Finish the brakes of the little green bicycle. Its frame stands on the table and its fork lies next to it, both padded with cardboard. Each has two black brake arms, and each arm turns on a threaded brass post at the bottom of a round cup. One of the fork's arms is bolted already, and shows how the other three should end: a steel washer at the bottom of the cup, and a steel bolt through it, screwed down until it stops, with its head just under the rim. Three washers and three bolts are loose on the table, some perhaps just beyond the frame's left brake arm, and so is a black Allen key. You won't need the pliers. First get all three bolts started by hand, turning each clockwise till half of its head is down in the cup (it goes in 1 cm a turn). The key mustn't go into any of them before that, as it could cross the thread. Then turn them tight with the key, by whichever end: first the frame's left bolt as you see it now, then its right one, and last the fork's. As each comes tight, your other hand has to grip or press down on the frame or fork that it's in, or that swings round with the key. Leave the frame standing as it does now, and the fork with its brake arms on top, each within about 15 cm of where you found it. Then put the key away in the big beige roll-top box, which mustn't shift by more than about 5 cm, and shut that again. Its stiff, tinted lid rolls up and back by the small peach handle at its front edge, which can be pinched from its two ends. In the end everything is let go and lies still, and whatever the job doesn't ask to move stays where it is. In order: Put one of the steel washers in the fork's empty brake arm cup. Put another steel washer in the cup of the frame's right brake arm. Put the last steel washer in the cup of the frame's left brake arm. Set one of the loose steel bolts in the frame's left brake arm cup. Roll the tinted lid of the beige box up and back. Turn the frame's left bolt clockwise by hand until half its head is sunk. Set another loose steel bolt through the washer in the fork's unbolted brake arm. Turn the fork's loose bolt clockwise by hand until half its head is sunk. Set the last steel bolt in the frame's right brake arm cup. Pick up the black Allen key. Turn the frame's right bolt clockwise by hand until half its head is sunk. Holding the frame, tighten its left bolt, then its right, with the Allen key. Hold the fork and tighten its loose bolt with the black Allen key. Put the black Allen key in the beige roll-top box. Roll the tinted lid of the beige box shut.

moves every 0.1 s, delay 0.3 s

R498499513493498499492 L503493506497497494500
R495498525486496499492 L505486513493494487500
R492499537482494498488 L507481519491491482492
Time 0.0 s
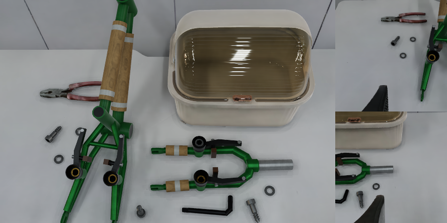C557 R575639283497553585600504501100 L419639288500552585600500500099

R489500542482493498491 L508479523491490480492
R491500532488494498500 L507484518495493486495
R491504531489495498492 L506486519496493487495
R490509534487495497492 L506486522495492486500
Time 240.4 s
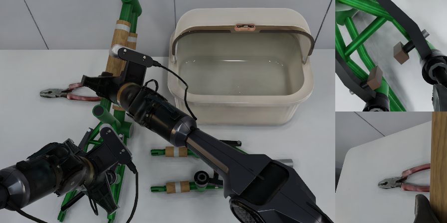C557 R454671383451554568580560510032 L454681328506594533553525419010

L500500504501524508490
L500500504501525509490
L500500504502524509490
L500500504502523509490
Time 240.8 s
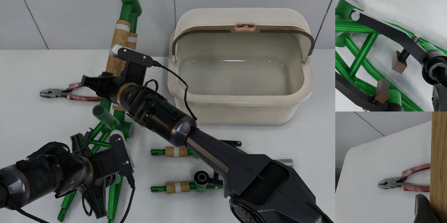C557 R454671383451554568580560510032 L454681328506594533527530409010

L501500504501524509490
L501500504501525509490
L501500504502525509490
L501500504502524509490
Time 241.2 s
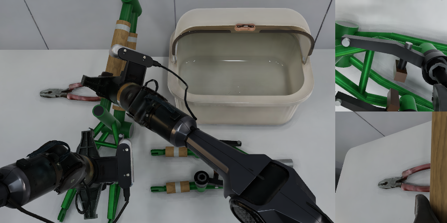C557 R454671383451554568580560510032 L454681329506594533500533406010

L501500504502524509490
L501500504502525509490
L502500504502526509490
L502500504502526509490
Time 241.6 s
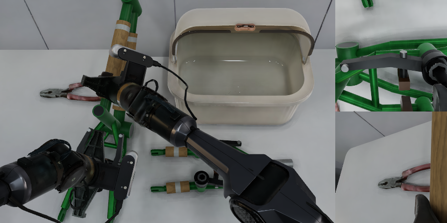C557 R454671383451554568580560510032 L454681329506594533475534409010

L502500504502525509490
L502500504502525509490
L502500504502525509490
L502500504502526510490
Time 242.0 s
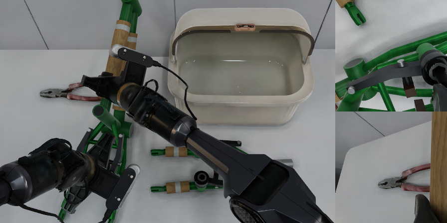C557 R454671383451554568580560510032 L454681330506594533445531423010

L503500503502526510490
L503499503502526510490
L503499503502526510490
L503500503502526510490
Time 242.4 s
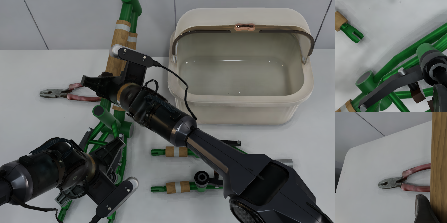C557 R454671383451554568580560510032 L454681330507594533426527438010

L503499503502526510490
L502499503501518506490
L501499503500510504490
L501499503500504501490
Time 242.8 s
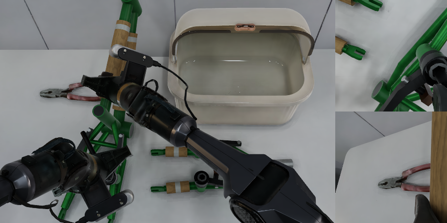C557 R454671383451554568580560510032 L455681330506594533410520462010

L501499503
L501499502
L501499502
L501499503
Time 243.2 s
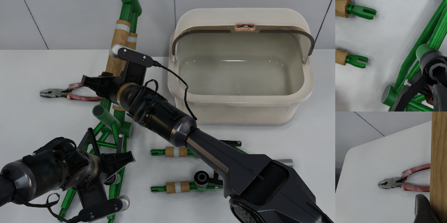C557 R454671383451554568580560510032 L455681330506594533405516473010

L501499503
L501499501500495498490
L500500500499489496490
L500495498499490497490
L499490497500494498490
L499486496
L500482495
L500484496
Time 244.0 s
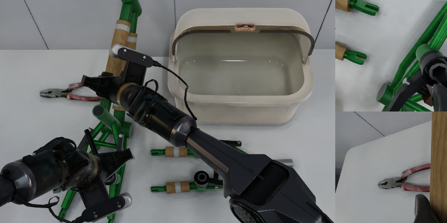C557 R454671383451554568580560510032 L455681330506594533408518465010

L501487497
L503480497
L504470495502501497490
L505473497501479489490
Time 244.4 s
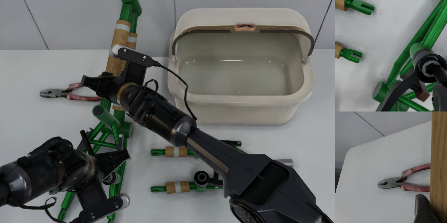C557 R454671383451554568580560510032 L453679329504595532408516464010

L506480499500457482490
L507486501499440476490
L508487503499433473490
L508487503499432473490
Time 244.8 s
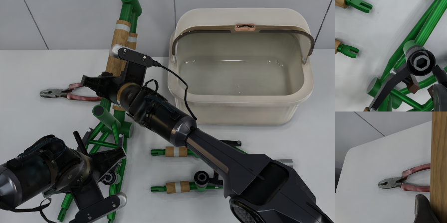C557 R454671383451554568580560510032 L452675327503595531414518453010

L507487503499432472490
L506488504499432473490
L506488504500431473490
L506488504500431473490
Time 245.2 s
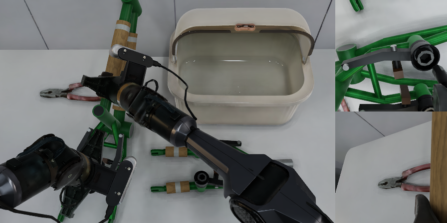C557 R454671383451554568580560510032 L452675326503595530473530408010

L506488504500431472490
L505490499501453480490
L504493496502474487490
L504495494502490493490
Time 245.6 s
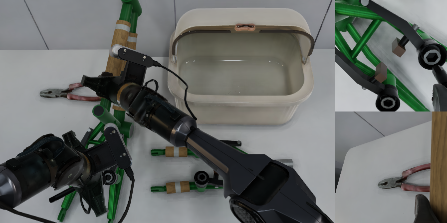C557 R454671383451554568580560510032 L453675326503595530552524418010

L504495494503496495490
L506495495503497495490
L506494495504498495490
L506494496504498495490
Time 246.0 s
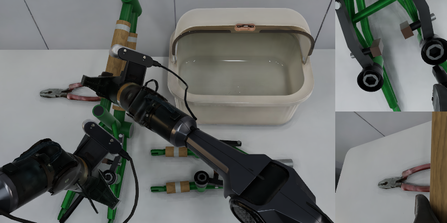C557 R454671383451554568580560510032 L452676324503595530578517440010

L506493498504499496490
L506492501504500497490
L507491503504501497490
L507491503503501497490
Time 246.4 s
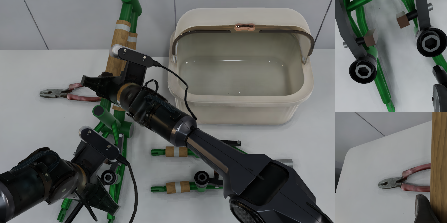C557 R454671383451554568580560510032 L451677321503595530581515443010

L506491503503501497490
L506491503503501497490
L506492503503501497490
L505494502502501498490
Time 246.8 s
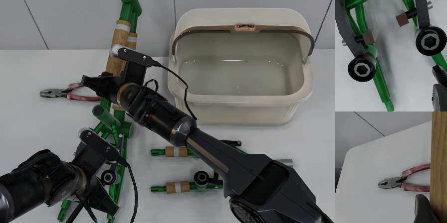C557 R454671383451554568580560510032 L451677321503595530581515443010

L503496502
L502498501
L501499501
L501498501
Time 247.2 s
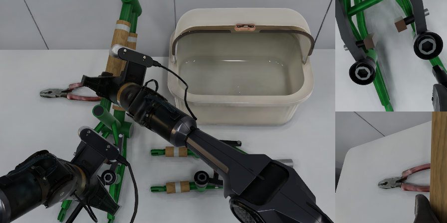C557 R454671383451554568580560510032 L452675321505595532581515443010

L501498501
hold
hold
hold
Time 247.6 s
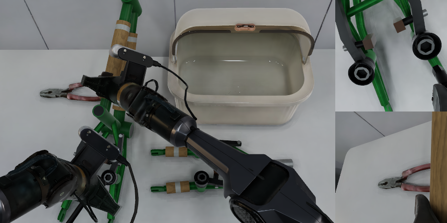C557 R454671383451554568580560510032 L453675321506594532581515443010

hold
L501503504
L502506508
L502507509
L501507507
L499508506
L499508507
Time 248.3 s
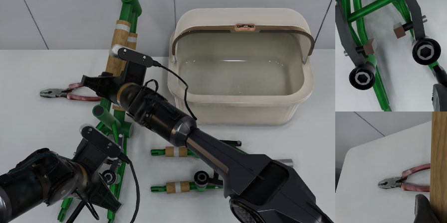C557 R454671383451554568580560510032 L454675323506594533580515442010

L499509508
L499509508
L499508507
L498506505
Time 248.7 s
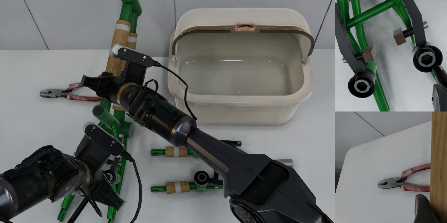C557 R454671383451554568580560510032 L454676325507594533580515442010

L498505503
L498505502
L498505501
L497504501
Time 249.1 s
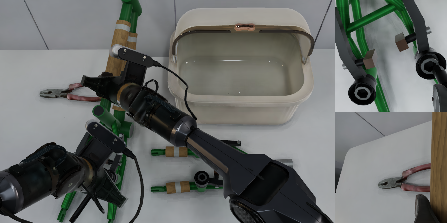C557 R454671383451554568580560510032 L455677326507594533580515442010

L497504501
L498503501
L499502500
L499501500
hold
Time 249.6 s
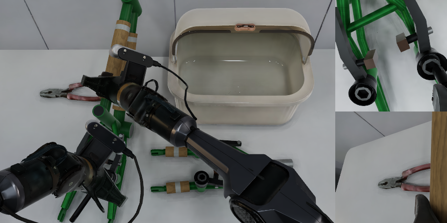C557 R454671383451554568580560510032 L455678326506594533580514442010

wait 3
L498503500
L496505500
L497504500
L497504498
L498506498
L498509499
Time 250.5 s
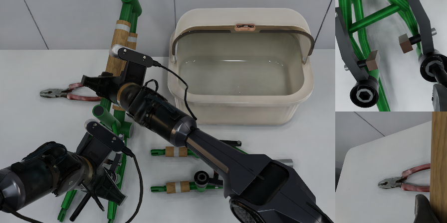C557 R454671383451554568580560510032 L454679327507594533581514443010

L498508498
L499509498
L498511498
L498511498
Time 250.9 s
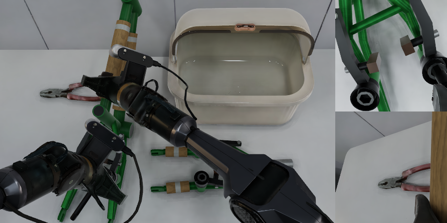C557 R454671383451554568580560510032 L454679328507594533581514443010

L498510498
L498510498
L498510498
L498510498
L498510498
L498510498
L498510498
L498510498
L498510498
L498510498
L498506498
L499502498500501500491
L498503496
L497505495499501501490
L496506494
L496507492
L496507492
L496506493
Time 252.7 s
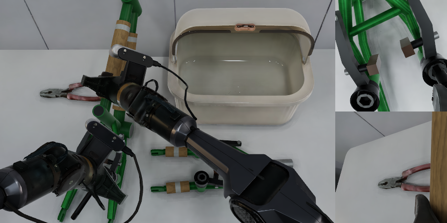C557 R454671383451554568580560510032 L454680328507594534581514443010

L496507493
L496507493
L497508495
L498510497
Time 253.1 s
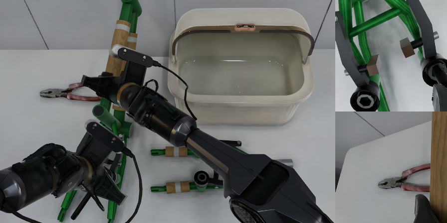C557 R454671383451554568580560510032 L454680328508593535580515442010

L498511498
L498510497
L498510497
L498510497
L498510497
L498510497
L498510497
L498510497
L498510497
L498510497
L498510497
L498509499498508505491
L498509500499515508491
L498509500500522510491
L498509500500524510490
L497509500500524511491
L497509500500524510490
L498509499499524510491
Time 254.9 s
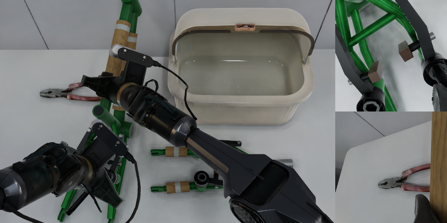C557 R454671383451554568580560510032 L454680329508593535567521429010

L497509499499524511491
L497509500499523510491
L497509499499523510491
L497509499500523510491
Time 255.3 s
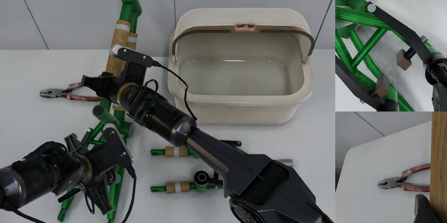C557 R454671383451554568580560510032 L454679329508593535546528416010

L497509500500523510491
L497509500500523510491
L498509500499523511491
L498509500499524511491
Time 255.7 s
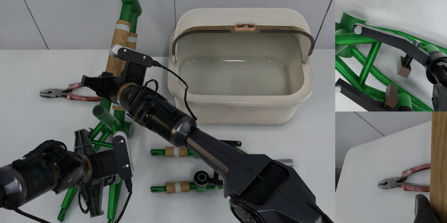C557 R454671383451554568580560510032 L454679329508593535519533408010

L498509500500524510491
L498509500500524510490
L498509500500524510490
L499509500500523510490
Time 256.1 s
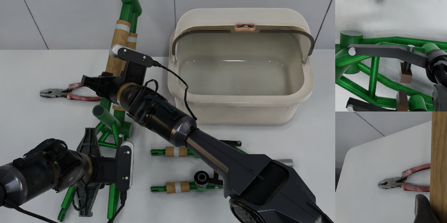C557 R454671383451554568580560510032 L454679330507594535492535407010

L499509501500523510490
L499509501500523510490
L499508501500524511491
L499508501500525511491
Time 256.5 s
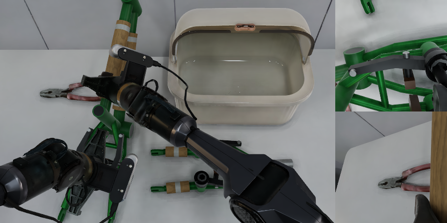C557 R454671383451554568580560510032 L454679330508594535465535413010

L500508501500525511491
L499509501500517508491
L499509501499509505490
L499509501499504502491
